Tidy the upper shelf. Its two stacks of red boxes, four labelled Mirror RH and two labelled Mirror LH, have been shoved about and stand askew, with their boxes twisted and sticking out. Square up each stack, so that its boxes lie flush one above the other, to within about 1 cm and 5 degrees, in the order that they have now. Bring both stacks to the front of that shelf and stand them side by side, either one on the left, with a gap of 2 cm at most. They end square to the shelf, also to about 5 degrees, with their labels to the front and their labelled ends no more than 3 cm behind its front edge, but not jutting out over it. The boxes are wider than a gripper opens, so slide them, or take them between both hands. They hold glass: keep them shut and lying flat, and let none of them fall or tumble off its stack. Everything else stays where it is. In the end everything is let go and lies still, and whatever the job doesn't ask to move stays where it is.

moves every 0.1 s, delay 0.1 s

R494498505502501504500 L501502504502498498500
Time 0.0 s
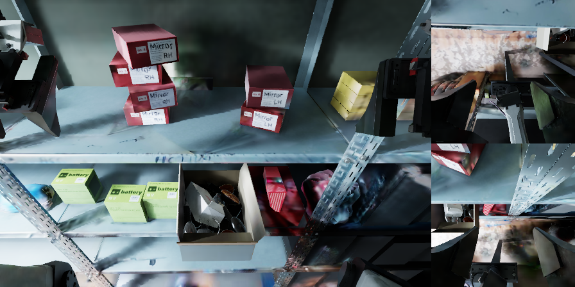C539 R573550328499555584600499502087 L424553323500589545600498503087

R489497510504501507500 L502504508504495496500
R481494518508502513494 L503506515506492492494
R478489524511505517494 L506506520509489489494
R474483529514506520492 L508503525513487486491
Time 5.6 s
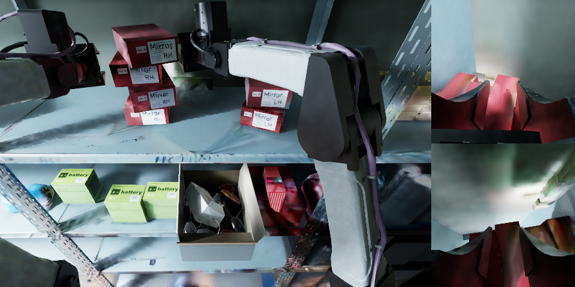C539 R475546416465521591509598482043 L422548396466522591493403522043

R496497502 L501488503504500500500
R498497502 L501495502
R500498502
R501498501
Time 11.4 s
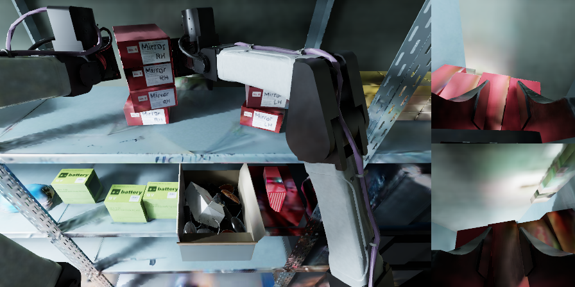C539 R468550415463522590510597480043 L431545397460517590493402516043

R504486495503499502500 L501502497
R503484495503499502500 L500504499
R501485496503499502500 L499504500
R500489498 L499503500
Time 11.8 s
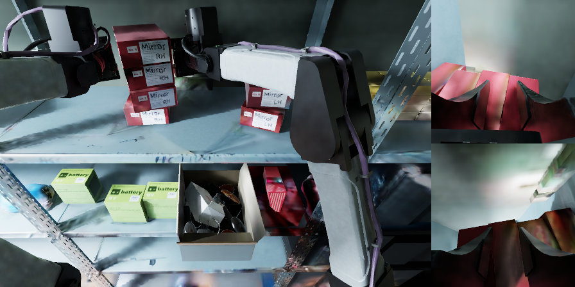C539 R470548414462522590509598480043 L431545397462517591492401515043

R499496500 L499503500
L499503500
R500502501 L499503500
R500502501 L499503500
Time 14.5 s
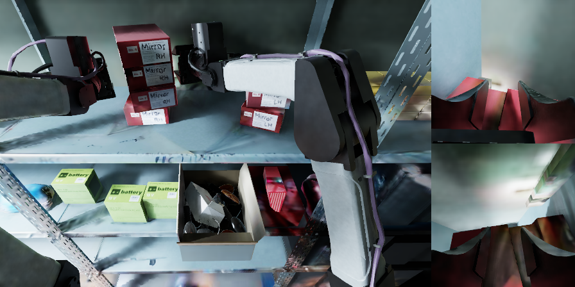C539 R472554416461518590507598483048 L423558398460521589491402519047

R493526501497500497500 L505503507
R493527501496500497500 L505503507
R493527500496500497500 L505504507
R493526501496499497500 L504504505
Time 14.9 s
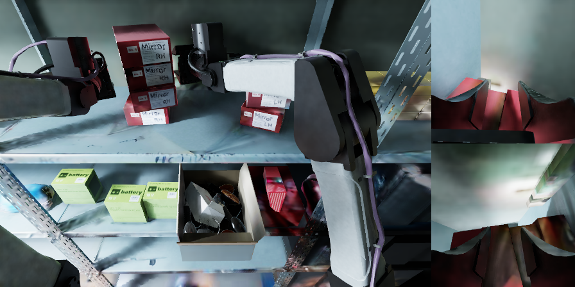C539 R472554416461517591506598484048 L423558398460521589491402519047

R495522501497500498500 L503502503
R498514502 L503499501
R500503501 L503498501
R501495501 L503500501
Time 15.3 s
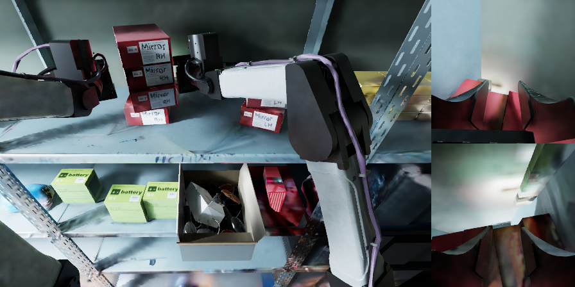C539 R470561415461522589509597480048 L424559399460520590491402518047

R501494501 L502501500
R501495501
R501495500
R501496500
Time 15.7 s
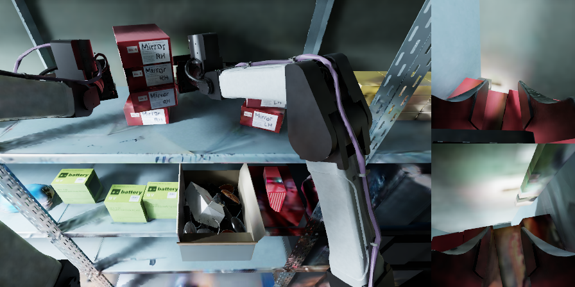C539 R470561416461522590509598480048 L424559399461519590492402518047

R501496500
R500496500
R500497500
R500497500
R497497497500500500496 L506501503500500500496
R494497495 L512501505
R491497494 L517500508
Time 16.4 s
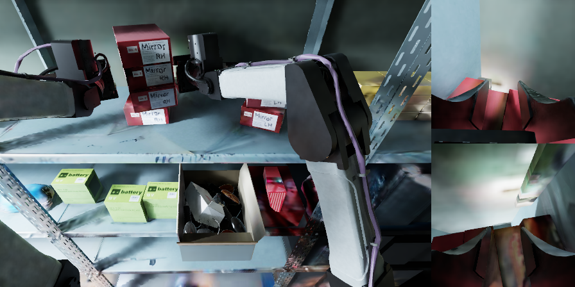C539 R470561415462522590509598480046 L425560400461520590492402518045

R490497495 L516496508
R482497489500497501500 L516491508502501499500
R474497484500494501500 L518486508504503498500
R469496480499492502500 L523484510504508497500
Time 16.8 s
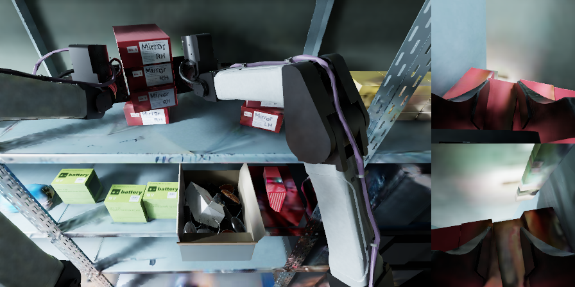C539 R466561413461521590510598481045 L432563401464522591493402521044

R462496474499490502500 L531483512504513497500
R464497476499493502500 L531484515504517497500
R466497477499496502500 L532484517504520497500
R467497478499499503500 L533484520504524497500
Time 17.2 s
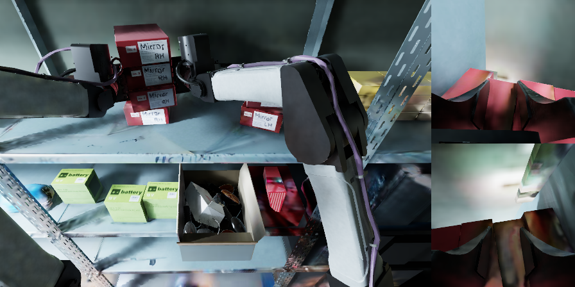C539 R467561413465521591509598481045 L432563402464522591493402521044

R468498478498501503500 L534484522504527498500
R468498479498502503500 L536484521504528498500
R468498480498502503500 L537484520504529497500
R468499481498503503500 L539484518504529497500
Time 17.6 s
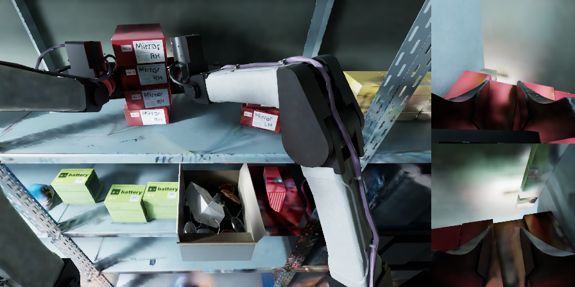C539 R468561413478521595506598480045 L432563408476523594496403522043

R468499481498503504500 L540484517504530497500
R469500481498502504500 L541484514503529497500
R469500482498500504500 L541484511503527497500
R469500483498497504500 L539484506503523497500
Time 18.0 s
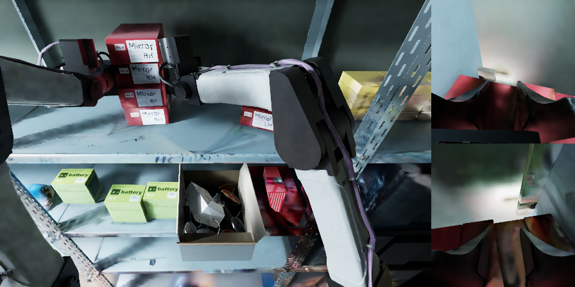C539 R469560413491521597504598480045 L432563413489522597499403522043

R470500484498494503500 L537484502503519497500
R469499485499489500500 L533484498503515501500
R469499487500485496500 L529483497503512504500
R469498487501482493500 L526483495502510507500
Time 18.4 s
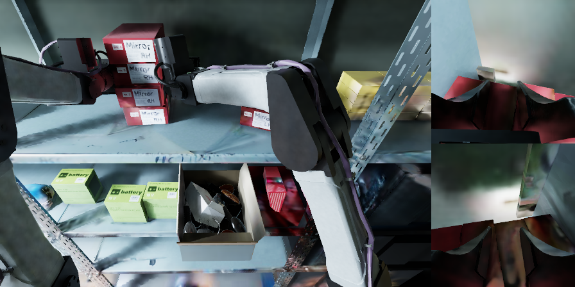C539 R469560413496521598503598479045 L433563414493522597500403522043

R469497488501480490500 L523483494502508510500
R469498484501480491500 L523483490502508510500
R470498480500482493500 L525483487502509508500
R471499475500483495500 L527484483502510506500
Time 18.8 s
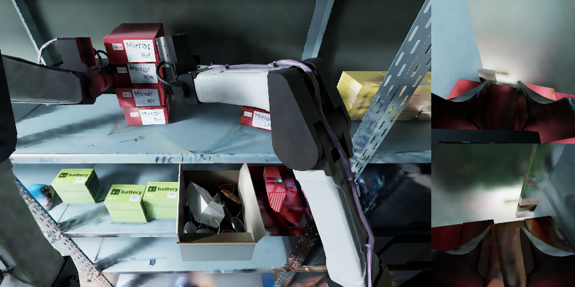C539 R469560413493520598508598480045 L432563414491522597504403522043

R472500471499484495500 L528484479502510504500
R473500468499484495500 L529484478502511503500
R474500466498485495500 L529483479502511503500
R473499468498485495500 L528482484503510503500
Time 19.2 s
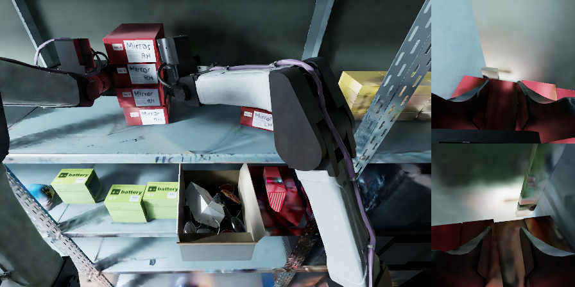C539 R469560412492519598508598481045 L432563411490522597506403523043

R472498471498485496500 L528482487503510502500
R471497473498486500500 L529482490503510498500
R470498473497487503500 L529483491503509494500
R469498475497488506500 L530483493503508491500
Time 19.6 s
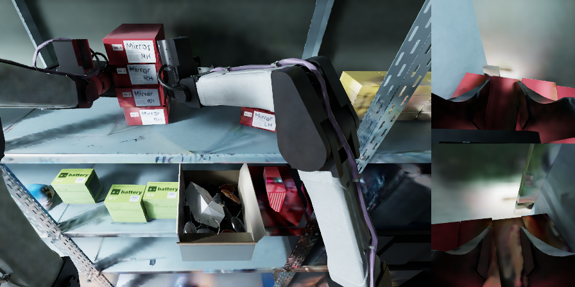C539 R469561411492519598508598481045 L432564410490523597506403523043

R468499478497488508500 L530483496504508489500
R469498478497488506500 L529482496504508492500
R469498478497487504500 L529482496504508494500
R480498485498491503500 L518482497504505496500
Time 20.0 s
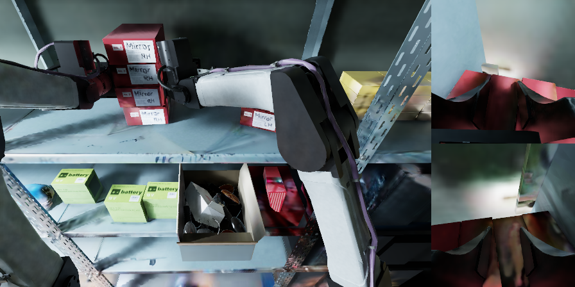C539 R469561411491520598504598481045 L432564410490523597501403523043

R488498489498494502500 L510482497504502497500
R494498493498496502500 L504482497504500497500
R494498493498496502500 L504482497504500497500
R499498494498497501500 L499482497504499498500
R503498496498498501500 L495483497504498498500
R506498497 L492482497504497498500
R508498498498499501500 L489482497504496498500
R511498499498500501500 L487482497504496498500
R511494499 L487483497504496498500
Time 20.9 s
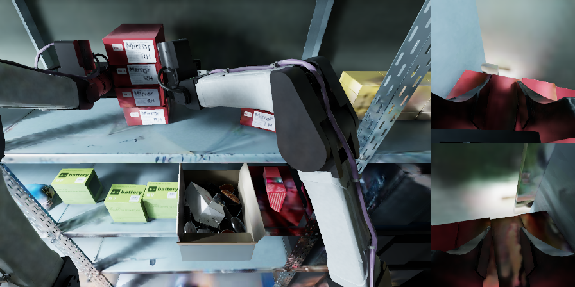C539 R469562411491520598504598480045 L432564410490523597500403523043

R513494500499501500500 L487483497504496498500
R512492498499499501500 L487483496504497498500
R509492495499497501500 L488483496504499498500
R508491495499497501500 L489483496504499498500
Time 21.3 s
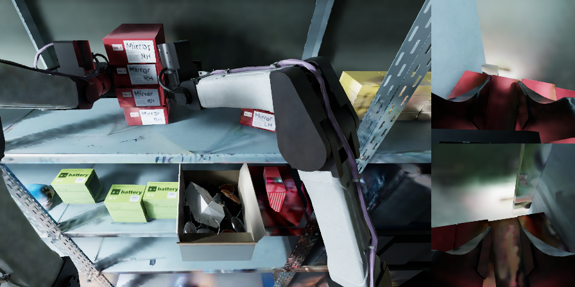C539 R470564411492521597504598479045 L432564410490523597500403523043

R507485495500497502500 L492482496504499498500
R507480496501498503500 L494483497504500498500
R508480496501498503500 L495482497504500498500
R508480496502498503500 L495483497504500498500
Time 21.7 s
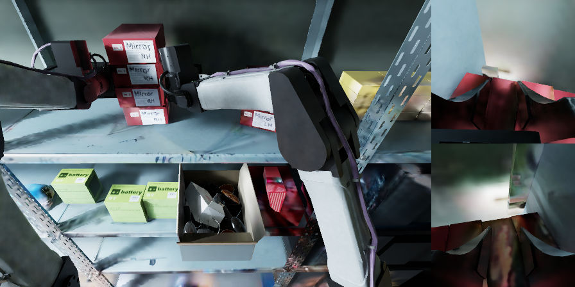C539 R470566411491523597505597477045 L430564409489523597499403523043

R508480496502499503500 L497483497504499499500
R507481497 L500485498503500499500
R504487498 L501489499
R501498499 L500495500
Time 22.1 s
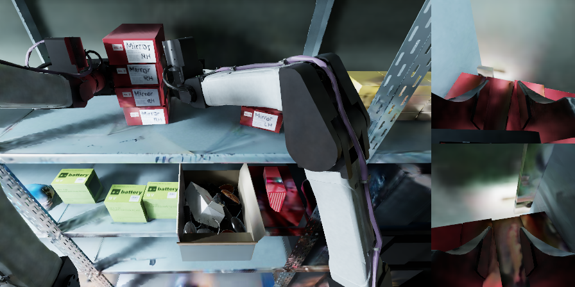C539 R472560410490521597503598479045 L429560409489521597498402521043

R500505500 L500498501
R499507501 L499498501
R499506501 L499498501
R499504501 L499498501
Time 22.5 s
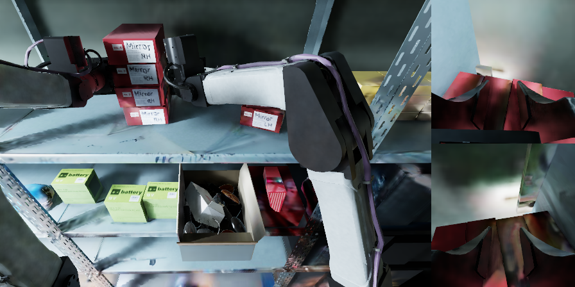C539 R472559410490521597502598480045 L429560408490520597498402520043

R499504501
R499504501
R499504501 L500502500
R499504501 L500503500
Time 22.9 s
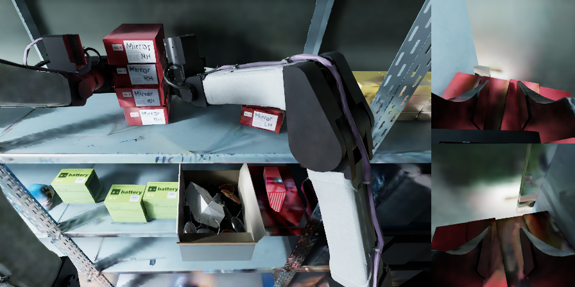C539 R472559410489521597502598480045 L429559409489520597498402520043

R500504501 L500503500
R500504501 L500503500
R499504501 L500503500
R499504501 L500503500
R500503501 L500502500
R499503501 L500502500
R504508504 L496506502501500500500
R509512507501500499500 L492511504
R508520512502501499500 L493518506503501501500
R504522513503501499500 L496524509504501501500
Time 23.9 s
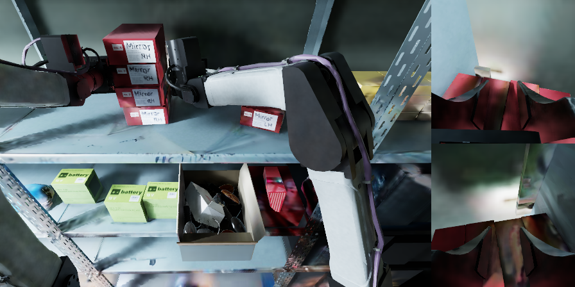C539 R474561411490520597502598480045 L428559409489519598498402519043

R498519513504500499500 L500532510503502501500
R495521510503500498500 L502537509
R495520508502500498495 L503533507501502501495
R495517507502500498495 L503527506502501501495
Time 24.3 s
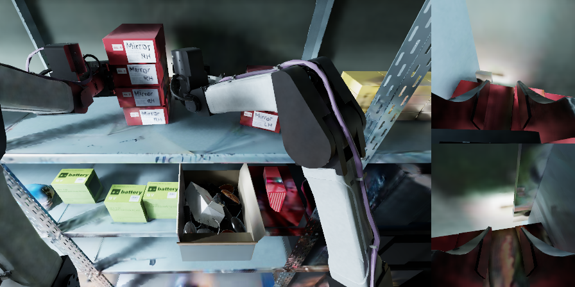C539 R474565414491517598500599483044 L427562411490516598498401516042

R496516507502500497500 L504525505
R496516507501500497500 L505526505
R495517506501500496500 L506527504500501500500
R495516506501500497500 L507529504
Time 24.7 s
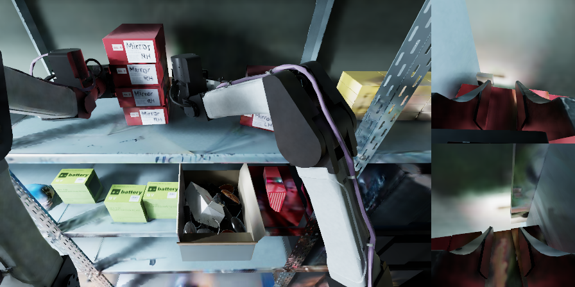C539 R473568416491515598499599485040 L427564412490512599498401512039

R496512505501500497500 L506528503
R497509504501500497500 L505525502
R498506503500500497500 L504523501
R498505503500500497500 L504522501
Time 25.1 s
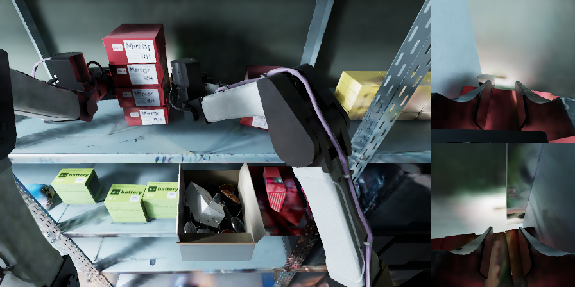C539 R472570416491514599499599486040 L427565413490511599499401511039

R498506502500500497500 L505523501
R498506503500500497500 L505524501
R498505502 L504522501
R498502502 L504514501
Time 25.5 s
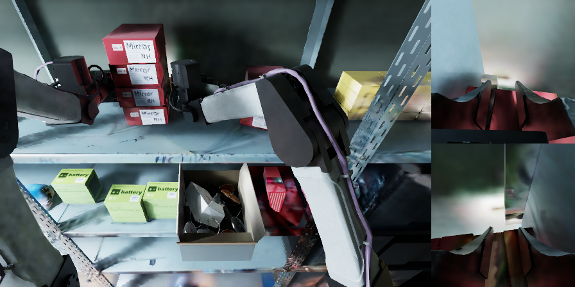C539 R472571416491515599500599485040 L427567413490512599499401512039

R499497501 L503503501
R499493501 L502496500
R500494500 L500497500
R500495500
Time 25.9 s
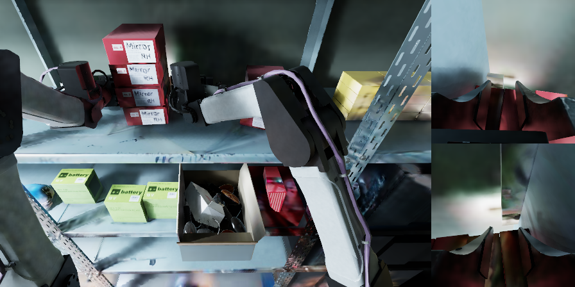C539 R472572417491515598502599485040 L428571413491513599498401513039

hold
hold
R494499499 L506500500
R488498498 L513499501
R480500495500498500500 L521500500500503500500
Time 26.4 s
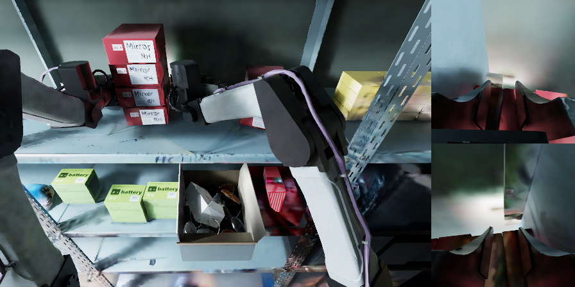C539 R472571417491514599501599486040 L429571413492513599499401513039

R474506489498496500500 L524500500500505500500
R465511481497491499500 L527500498500508500500
R459512476497488499500 L537499497500512499500
R458512475497487500500 L538499497500513499500
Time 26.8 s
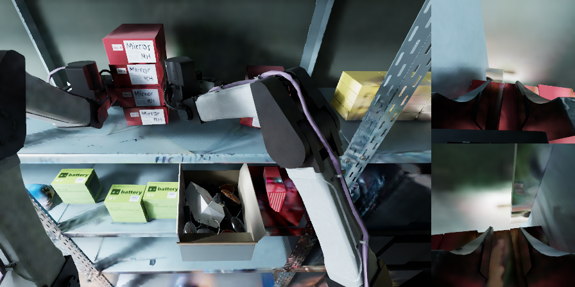C539 R469568417491511599500599489040 L433571414493513599499401513039

R456512474496486502500 L540499496500514497500
R453513471496485505500 L543500496500515494500
R459508475495488507500 L534493496500513492500
R464502478495491509500 L524486496500511491500
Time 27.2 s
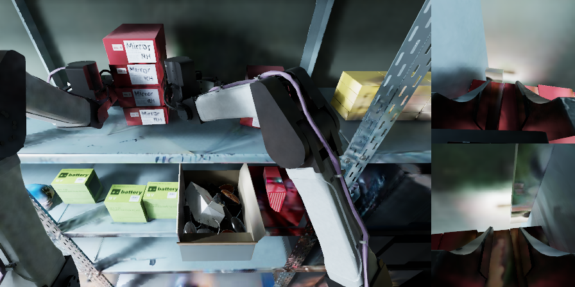C539 R469568417491511599501599489040 L433571414492513599498401513039

R460503474495492509500 L522486494500513492500
R455503470496492509500 L520486492500515493500
R451502462497492508500 L517487486500516495500
R448502457497492508500 L515487480500517496500
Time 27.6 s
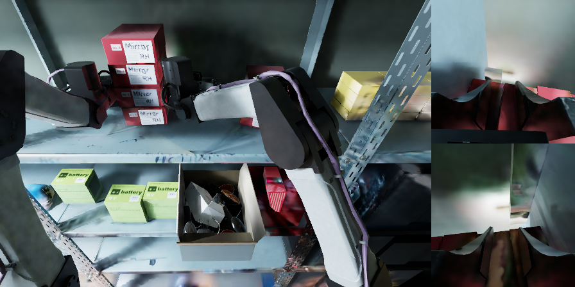C539 R469569417495513599499599487040 L432571413494514599493401513039

R446502450497490508500 L515487474500516497500
R444503445497488508500 L517488469501516497500
R448503451497486507500 L521487475501515498500
R450503448497485507500 L527487474501516498500
